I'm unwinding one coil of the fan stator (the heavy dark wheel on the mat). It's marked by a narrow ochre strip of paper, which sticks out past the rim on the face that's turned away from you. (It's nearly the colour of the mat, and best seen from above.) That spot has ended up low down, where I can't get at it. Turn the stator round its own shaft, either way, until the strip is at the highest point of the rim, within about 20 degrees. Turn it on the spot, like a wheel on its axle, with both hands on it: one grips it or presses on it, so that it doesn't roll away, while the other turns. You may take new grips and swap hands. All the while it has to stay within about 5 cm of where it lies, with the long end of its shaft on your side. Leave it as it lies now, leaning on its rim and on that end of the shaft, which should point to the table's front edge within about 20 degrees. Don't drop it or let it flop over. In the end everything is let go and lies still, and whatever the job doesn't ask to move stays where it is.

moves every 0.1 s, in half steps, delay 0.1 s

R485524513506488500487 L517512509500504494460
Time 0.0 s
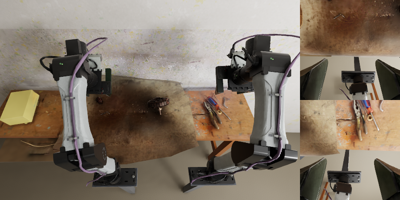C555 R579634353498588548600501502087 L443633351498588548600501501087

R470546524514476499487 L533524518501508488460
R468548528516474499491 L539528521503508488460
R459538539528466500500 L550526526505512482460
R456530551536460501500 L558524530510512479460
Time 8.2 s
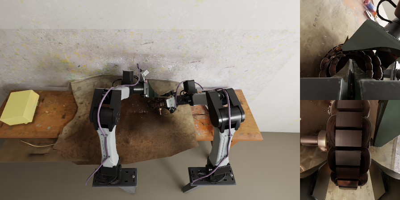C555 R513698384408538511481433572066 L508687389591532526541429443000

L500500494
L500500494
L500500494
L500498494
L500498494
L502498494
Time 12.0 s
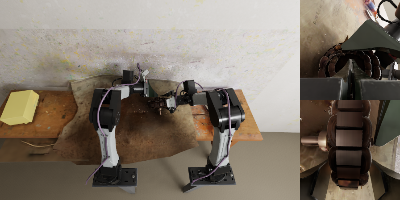C555 R513698383408539511481434572066 L507686389591534525542427446000

L499496512508502499500
L497498512508500499500
L497500514508500499500
L497502514508498501500
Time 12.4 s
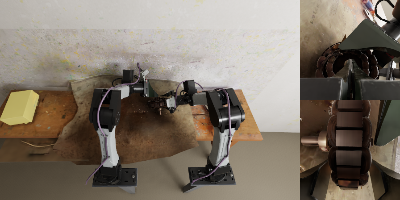C555 R513698383408538511481434572066 L508685388591533524541426446000

L497502512508498501500
L497502512508498501500
L497504510508498501500
L497504508506498500500
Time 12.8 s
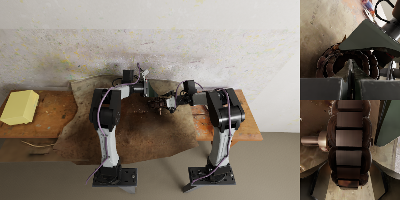C555 R513698383408538511481434572066 L508686388591533524541427445000

L498502506
L498504502
L498506500
L498506500
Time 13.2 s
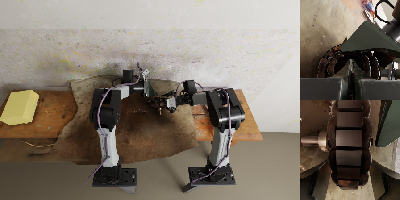C555 R513698383408538511481434572066 L508685389591532524540428444000

L498508496
L498510494
L498512494
L499512492
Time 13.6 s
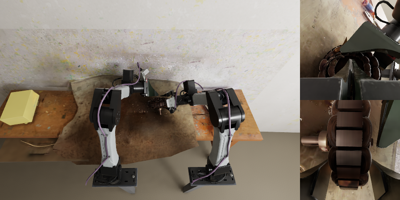C555 R513698383408538511481434572066 L508685389592532525540428443000

L499512492
L499512490
L499512490
L499512492
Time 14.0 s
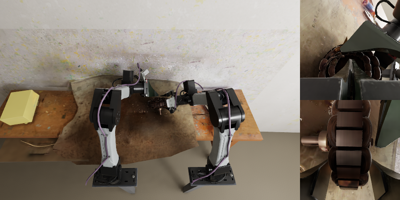C555 R513698383408538511481434572066 L508686389592532525540428443000

L501510492
L501510492
L501510490
L501510490
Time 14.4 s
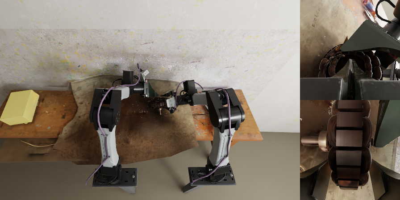C555 R513698383408538511481434572066 L508686389592532525540429443000

L501510490
L501510488
L501510488
L501510486494498502500
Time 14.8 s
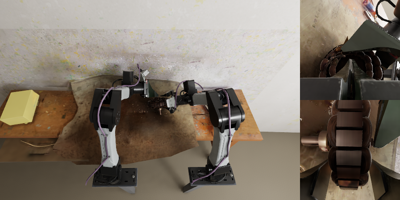C555 R513698383408538511481434572066 L508686389592531525540430441000

L501510486492498501500
L501508486490498503500
L499508486490498503500
L499508486490498503500
